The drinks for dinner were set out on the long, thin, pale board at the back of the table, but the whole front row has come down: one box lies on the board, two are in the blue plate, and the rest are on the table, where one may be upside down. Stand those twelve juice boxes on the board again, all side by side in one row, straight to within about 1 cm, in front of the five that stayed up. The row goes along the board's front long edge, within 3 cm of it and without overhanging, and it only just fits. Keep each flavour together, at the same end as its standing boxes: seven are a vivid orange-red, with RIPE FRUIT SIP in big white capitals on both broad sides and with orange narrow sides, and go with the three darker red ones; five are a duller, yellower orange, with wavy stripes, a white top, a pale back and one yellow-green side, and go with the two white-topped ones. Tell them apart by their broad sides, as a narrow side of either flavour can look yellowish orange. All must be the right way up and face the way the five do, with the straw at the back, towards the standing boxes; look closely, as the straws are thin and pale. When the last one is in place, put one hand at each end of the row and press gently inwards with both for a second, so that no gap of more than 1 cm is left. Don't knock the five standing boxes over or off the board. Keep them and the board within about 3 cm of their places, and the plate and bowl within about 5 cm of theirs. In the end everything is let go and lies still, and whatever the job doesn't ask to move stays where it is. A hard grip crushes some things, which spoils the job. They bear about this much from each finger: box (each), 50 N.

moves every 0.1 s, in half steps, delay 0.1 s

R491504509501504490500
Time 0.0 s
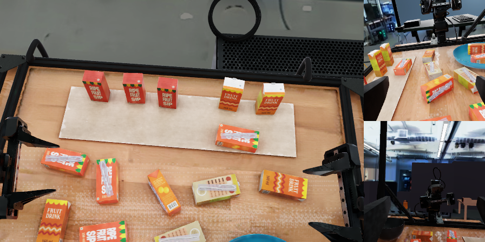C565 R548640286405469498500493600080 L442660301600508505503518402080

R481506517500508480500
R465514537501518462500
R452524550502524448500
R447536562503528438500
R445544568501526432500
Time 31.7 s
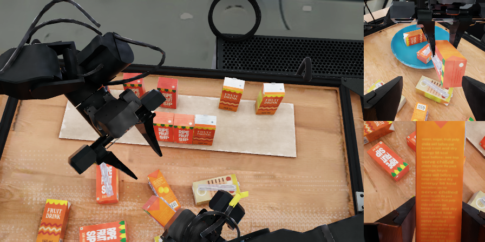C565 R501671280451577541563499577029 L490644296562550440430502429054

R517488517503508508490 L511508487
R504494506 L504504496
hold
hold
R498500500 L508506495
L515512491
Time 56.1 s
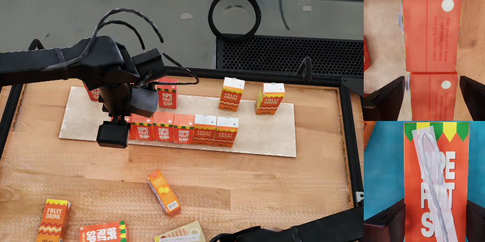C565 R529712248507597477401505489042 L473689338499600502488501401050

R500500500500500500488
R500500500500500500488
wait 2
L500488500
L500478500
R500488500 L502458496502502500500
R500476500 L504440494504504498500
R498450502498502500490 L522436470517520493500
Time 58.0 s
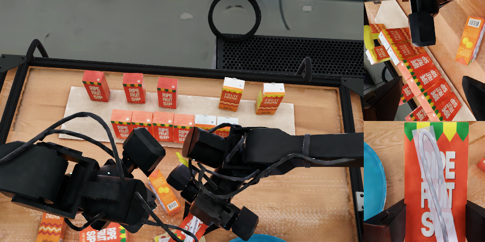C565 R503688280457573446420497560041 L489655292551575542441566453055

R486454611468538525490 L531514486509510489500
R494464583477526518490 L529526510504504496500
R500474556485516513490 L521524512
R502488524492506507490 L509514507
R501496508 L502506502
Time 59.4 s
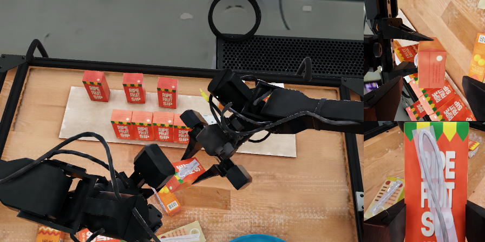C565 R499679303433552447439501579041 L495659290559569542442572462055

L527534518500502502500
L528536520
L527532516
L519522513
L513516509
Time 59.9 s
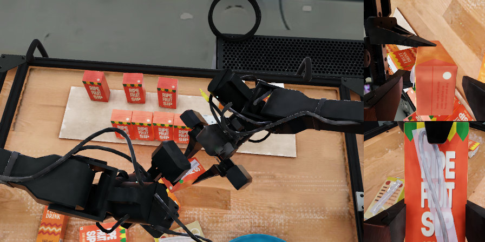C565 R499679303433552447439501579041 L501666295559570541442572462055

L506508504502500500460
L502504500502502500460
L500500500500502500471
L500500500500500500485
L502498498500500500486
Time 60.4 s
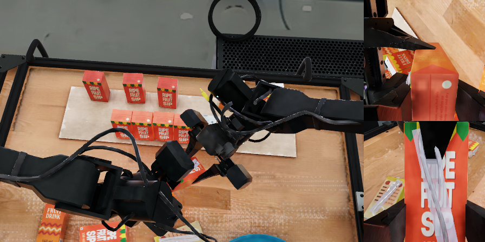C565 R500679303433552447439501579041 L502668295559569541442572463029

L502498500500500500486
L500500502500500500486
hold
hold
R498502498500500500529
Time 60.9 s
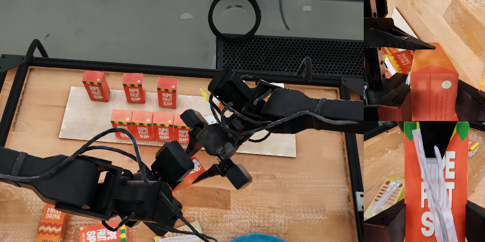C565 R500679303433552447439501579041 L502668295559570541441572462029

R500500500500500500529
R500500500500500500521
R500502500500500500505
hold
hold
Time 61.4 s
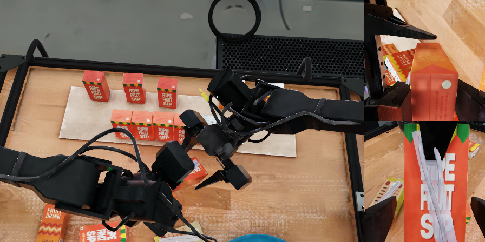C565 R499679302432552447439501579069 L502668295559570541441572463029

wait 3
R511494509 L496492496
R521486516 L489488491
R534476527498504494500 L473474494498498502490
R541468533497506490500 L462464497498496502490
R516480529486518469500 L438462527493490509490
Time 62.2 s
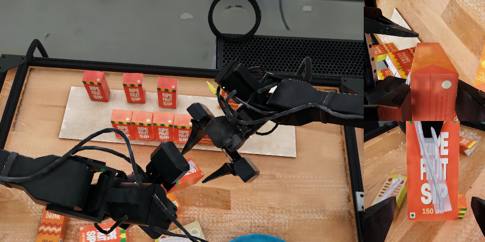C565 R504676306433553448440504580069 L499665294558570541441571462029

R488496521476530450500 L422462554489484513490
R456510505471548432487 L406474577481476519490
R444520498470558422487 L398486586478472522490
R443520488476570424492 L390504589472464524490
R449516484482576427500 L386516585468458525490
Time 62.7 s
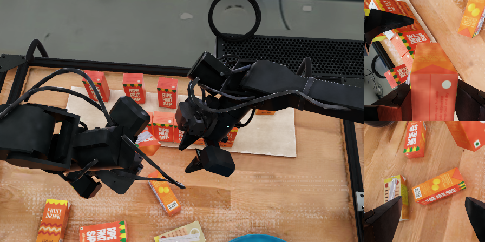C565 R500680310450575457485542590058 L479657311539583539441556442029

R454516481493582434500 L379522571462452525490
R460518477499586438500 L376520562458448525490
R470538476508584445500 L407534549457450521490
R478554474514580449500 L439548545461452517490
R489556481515560463500 L486572547467460513490
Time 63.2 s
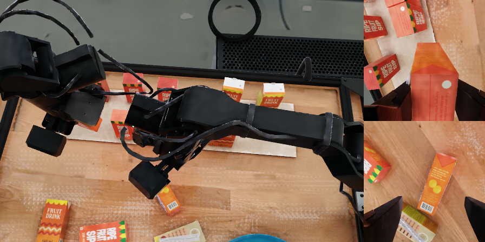C565 R494688305477596485566527570057 L453663329508598519467521408029

R493544488512542477500 L516590553473466510490
R496522496507518489500 L523578542482476505490
R498506502504506498500 L514554529488484503490
L505524512494494500490
L500510504
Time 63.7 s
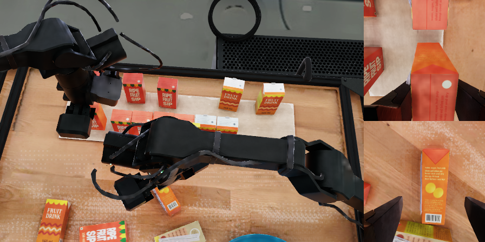C565 R494695303491600497584510553057 L455680340500600502489502401029

hold
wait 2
R503510492500500498500 L506510500
R507522485500500494500 L512520499
R514546475497500490500 L518532497
R518560469497500488500 L520540496500502502490
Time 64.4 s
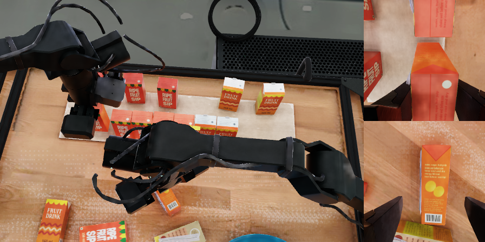C565 R495698301493600496584508553057 L457683341500600502489502401029

R514564477497502492500 L520532496
R507558487 L514520499
R502544498 L510512499
R500528500 L506508502
R500512500500500498460 L502504502500500500523
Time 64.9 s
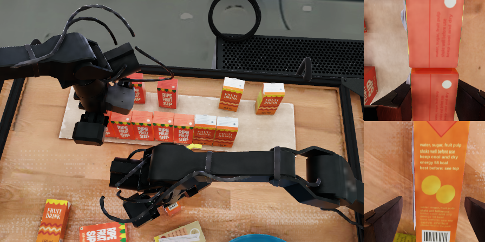C565 R498711297497600495585505553057 L460689340499600502487502401029

R502506500500500498460 L502500500500500500523
R500502500500500500469 L500500500500500500517
R502502500500500498484
R500500500500500500485
R500500500500500500485
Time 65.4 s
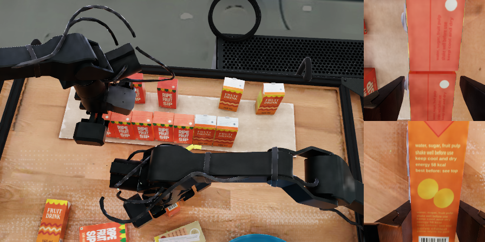C565 R498712297498600495585504553029 L461689340499600502487502401050

R500502500500500500485
hold
hold
L500490500
L500478500
R500486500 L504452496498502496500
